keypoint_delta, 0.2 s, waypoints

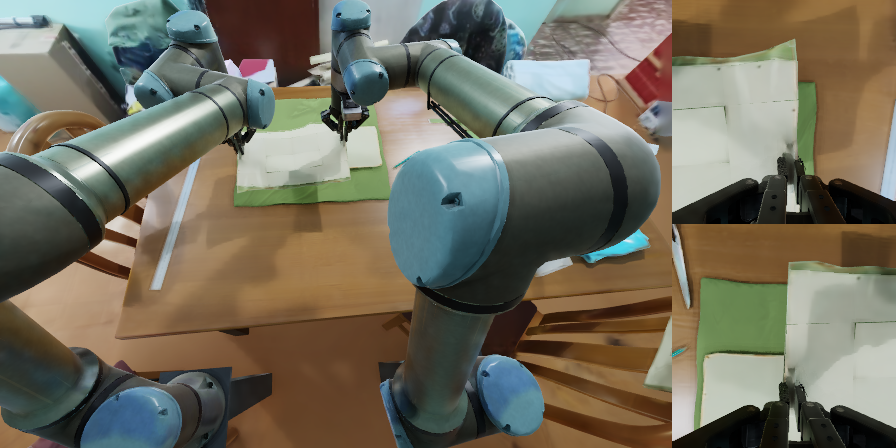R 42 603 585, 0 100 1, -99 0 -15, 8. L -248 605 531, 0 100 0, -100 0 -9, 9. Camera 757, 3 90 44, 100 -3 0

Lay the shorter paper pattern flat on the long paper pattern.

R505509513492501500507501502 L502510513509500501493500500
